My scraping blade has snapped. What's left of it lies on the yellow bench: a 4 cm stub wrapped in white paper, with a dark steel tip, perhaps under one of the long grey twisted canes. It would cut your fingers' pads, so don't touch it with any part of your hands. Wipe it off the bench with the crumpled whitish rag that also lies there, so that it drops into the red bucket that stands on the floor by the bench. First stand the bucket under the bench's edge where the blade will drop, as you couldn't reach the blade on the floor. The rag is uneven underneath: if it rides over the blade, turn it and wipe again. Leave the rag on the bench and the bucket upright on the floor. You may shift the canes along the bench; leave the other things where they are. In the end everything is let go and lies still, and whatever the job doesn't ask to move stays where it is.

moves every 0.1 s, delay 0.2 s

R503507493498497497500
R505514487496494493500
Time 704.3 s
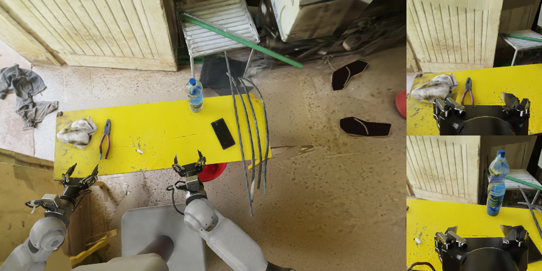C575 R481740300482557580597498524088e564699180 L380742288505557582600499495088e326705152

R509524478494490488495e527453519
R511530472492487486495e530440527
R513536467490484484492
R514538465489483483495
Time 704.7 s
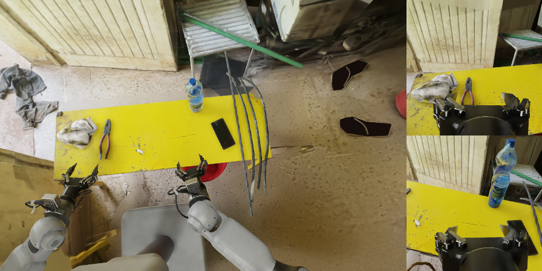C575 R484747294481565574593488535085e570688184 L380742288505557582600499495088e326705152

R516541466489484482492
R515541469490484482494e503487519
R514541474490484482492e501486534
R515541478490484482495
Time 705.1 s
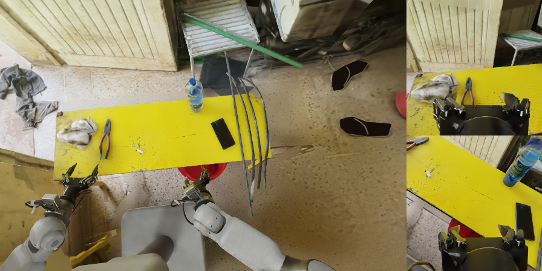C575 R489763279482580558576474559077e576673193 L380742288505557582600499495088e326705152

R515543482490483481493
R519550482488481478495e478468600
R527566483489477477494e473476596
R538581484490473476500e469482593
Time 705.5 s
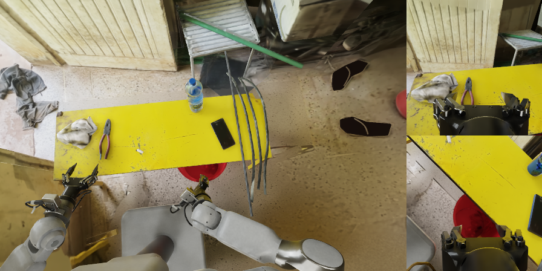C575 R489776271486588545561471574069e575669208 L380742288505557582600499495088e326705152

R549592492491471476500e463488589
R553597501492471478500e459497582
R549592513494474482500e455508570
R536574522496482488500
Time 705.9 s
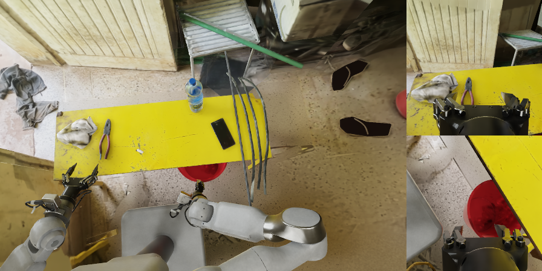C575 R490799264489594532536474590065e567671229 L380742288505557582600499495088e326705152

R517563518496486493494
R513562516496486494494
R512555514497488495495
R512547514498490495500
